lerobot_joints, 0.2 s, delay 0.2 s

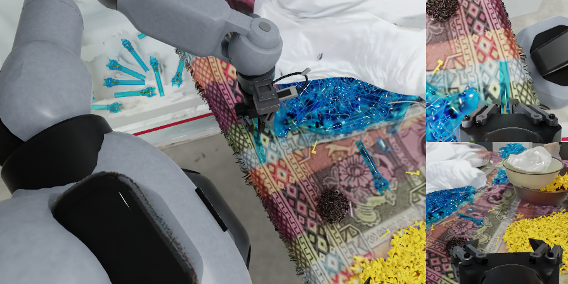R joints -117 72 71 137 25 -32 -38, 298 -315 162, 79 25 -57, 28 -96 -2, 90. L joints 18 -37 41 -110 5 26 66, 310 100 15, -13 -32 -94, -92 38 0, 15. Camera 104 -14 1010, 11 15 -98, 81 -58 0
{"right_j1.pos": -117.4, "right_j2.pos": 72.3, "right_j3.pos": 71.1, "right_j4.pos": 136.7, "right_j5.pos": 24.7, "right_j6.pos": -32.2, "right_j7.pos": -38.2, "right_grip.pos": 100, "left_j1.pos": 17.9, "left_j2.pos": -36.7, "left_j3.pos": 41.1, "left_j4.pos": -110.1, "left_j5.pos": 5.1, "left_j6.pos": 26.5, "left_j7.pos": 65.9, "left_grip.pos": 17}

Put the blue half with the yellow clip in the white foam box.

{"right_j1.pos": -117.4, "right_j2.pos": 72.3, "right_j3.pos": 71.1, "right_j4.pos": 136.7, "right_j5.pos": 24.7, "right_j6.pos": -32.2, "right_j7.pos": -38.2, "right_grip.pos": 100, "left_j1.pos": 15.7, "left_j2.pos": -34.4, "left_j3.pos": 39.4, "left_j4.pos": -112.8, "left_j5.pos": 3.1, "left_j6.pos": 27.3, "left_j7.pos": 69.1, "left_grip.pos": 0}
